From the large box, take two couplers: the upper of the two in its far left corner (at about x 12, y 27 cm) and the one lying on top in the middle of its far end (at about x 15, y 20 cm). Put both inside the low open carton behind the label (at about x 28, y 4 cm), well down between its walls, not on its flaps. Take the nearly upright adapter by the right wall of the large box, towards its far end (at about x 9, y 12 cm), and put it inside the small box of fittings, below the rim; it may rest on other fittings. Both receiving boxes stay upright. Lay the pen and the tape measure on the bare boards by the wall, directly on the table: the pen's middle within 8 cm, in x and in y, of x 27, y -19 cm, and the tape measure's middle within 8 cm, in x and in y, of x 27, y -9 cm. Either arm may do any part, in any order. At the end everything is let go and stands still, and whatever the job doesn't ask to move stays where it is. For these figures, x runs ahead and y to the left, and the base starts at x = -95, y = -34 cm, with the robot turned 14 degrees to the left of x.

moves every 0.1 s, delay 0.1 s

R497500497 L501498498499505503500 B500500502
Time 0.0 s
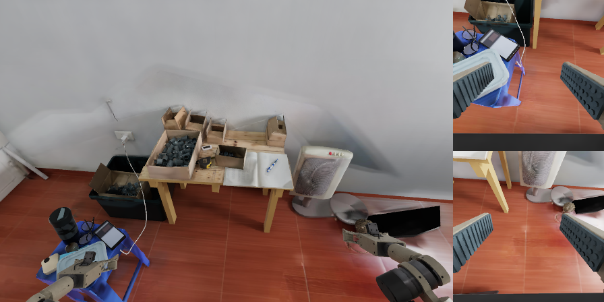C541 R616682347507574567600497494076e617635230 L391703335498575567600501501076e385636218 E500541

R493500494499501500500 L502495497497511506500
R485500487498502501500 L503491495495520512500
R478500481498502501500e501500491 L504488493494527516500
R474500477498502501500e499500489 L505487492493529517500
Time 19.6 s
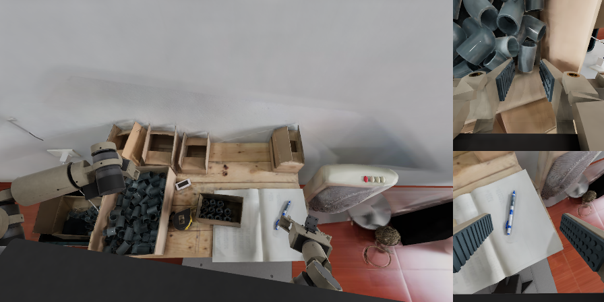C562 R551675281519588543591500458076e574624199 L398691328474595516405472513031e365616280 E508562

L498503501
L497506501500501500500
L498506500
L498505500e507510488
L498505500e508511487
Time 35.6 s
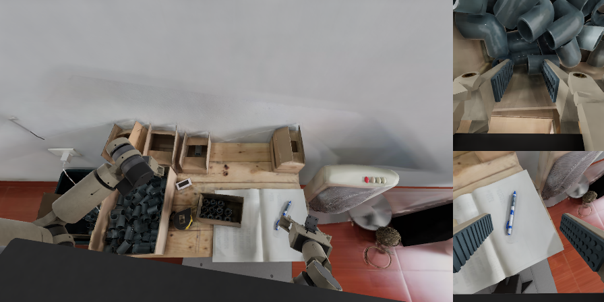C562 R551675281519588543591500458076e574624199 L422695330493598517400493498037e391628266 E508562

hold
hold
hold
L500500500
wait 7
L499500500
L499499500
L498499500
L498499501
L499499501
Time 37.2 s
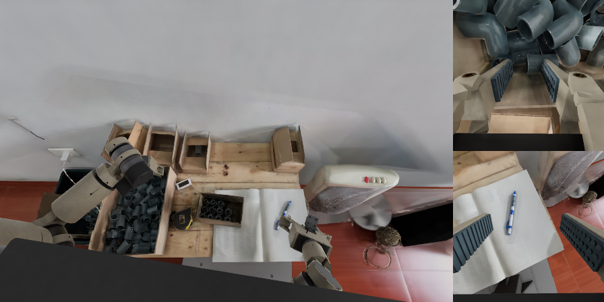C562 R551675281520588543591500458076e574624199 L422694331493598517400493498037e391628267 E508562

L498499500499501500505
L498500500499501500505
L498501501
L498501501
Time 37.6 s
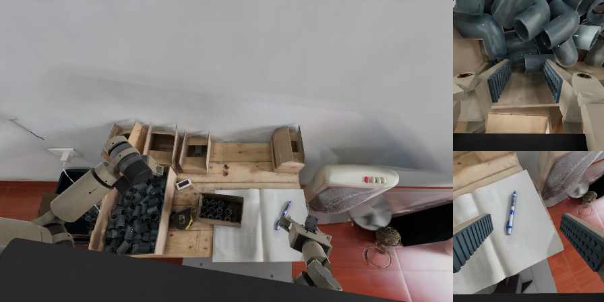C562 R551675281520588543591500458076e574624199 L421694331493599516400493499041e390628267 E508562

L498500501
L498500501
L497501500
L498501500
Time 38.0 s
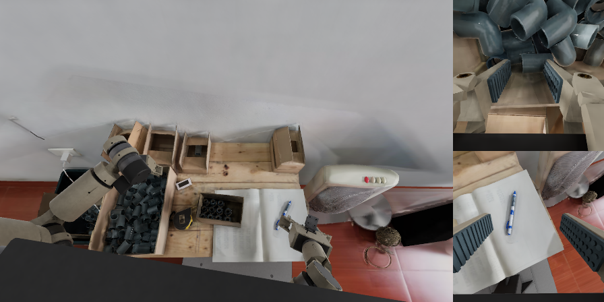C562 R551675281520588543591500458076e574624199 L420694331493599516400493499041e389628267 E508562

hold
L498500501
L498500501
L498500501
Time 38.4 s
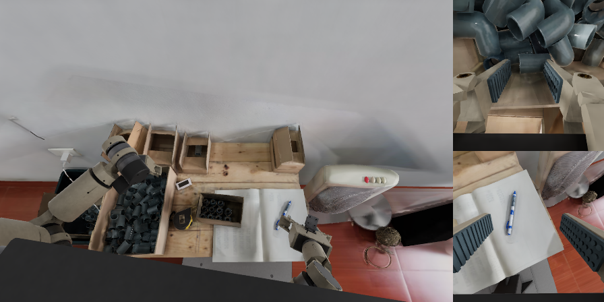C562 R551675281520588543591500458076e574624199 L419695331493599516400493499041e389628267 E508562

L498501501
L498501500
L498500500
L498500500
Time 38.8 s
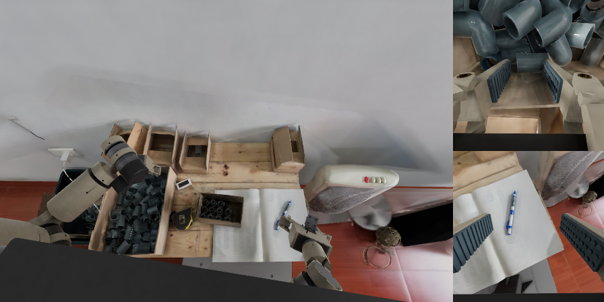C562 R551675281520588543591500458076e574624199 L419695331493599516400493499041e388628267 E508562

L498501500
hold
L498500500
L498500501
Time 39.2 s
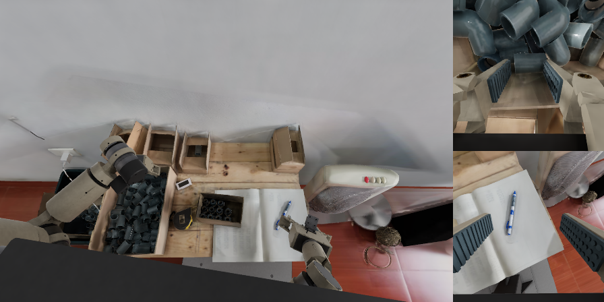C562 R551675281520588543591500458076e574624199 L418695331493599516400493499041e388628267 E508562

L498501501
hold
hold
hold
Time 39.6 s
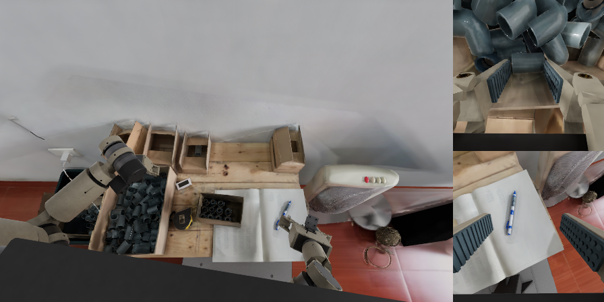C562 R551675281520588543591500458076e574624199 L417695331493599516400493499041e387628267 E508562

hold
L500500500500500500508
L500500500500500500508
L500500500500500500505
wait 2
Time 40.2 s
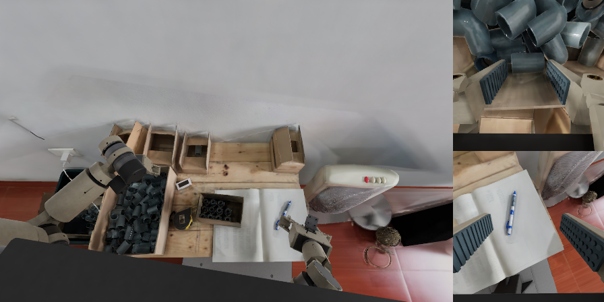C562 R551675281520588543591500458076e574624199 L417695331493598516400493499048e387628266 E508562

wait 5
L501501500
L501503500
L502503500
L503503499500500499500
L504502499500500497500
L503501500500500496500
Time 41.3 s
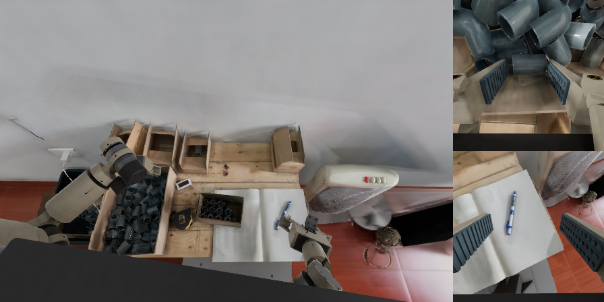C562 R551675281520588543591500458076e574624199 L418696331495599516400495498048e386628266 E508562

L502501500500501494500
L501501500500501492500
L500501500500500496500
hold
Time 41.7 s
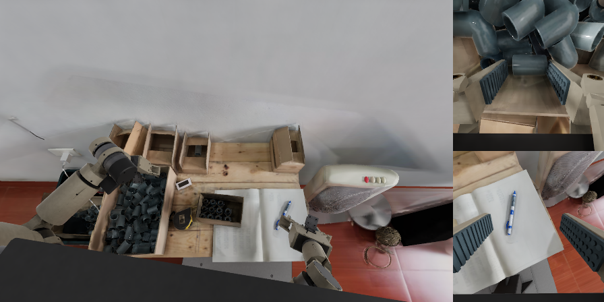C562 R551675281520588543591500458076e574624199 L418696331504599516400504499048e384628264 E508562

hold
hold
hold
L500500500500500500474
L500500500500500500474
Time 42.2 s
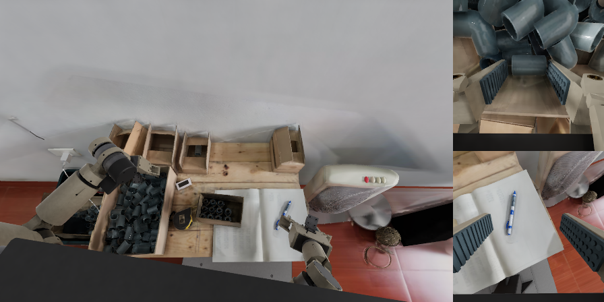C562 R551675281520588543591500458076e574624199 L419696331504599516400504499040e384628264 E508562

L500500500500500500483
L500500500500500500483
L500500500500500500483
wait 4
L500495499
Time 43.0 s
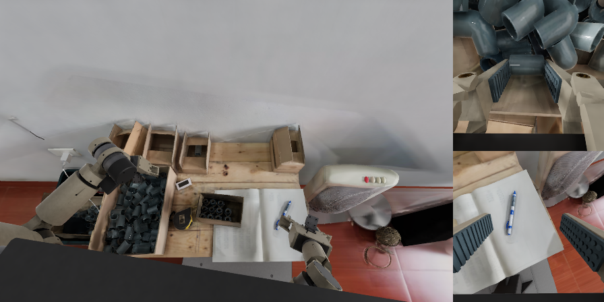C562 R551675281520588543591500458076e574624199 L419696331504599516400504499040e384628264 E508562

L500489498
L500482497
L500477497
L503467495
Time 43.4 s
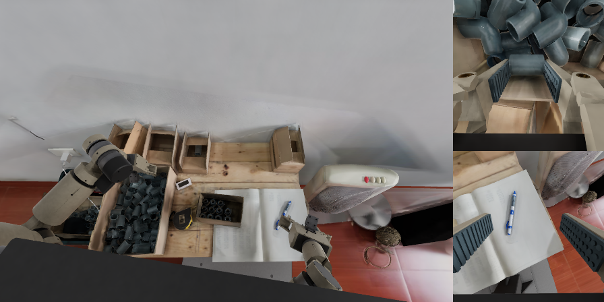C562 R551675281520588543591500458076e574624199 L418689330503599516400504499040e385628265 E508562

L505458494
L522469496501501499490
L538482497502503499490
L549491498502503498490
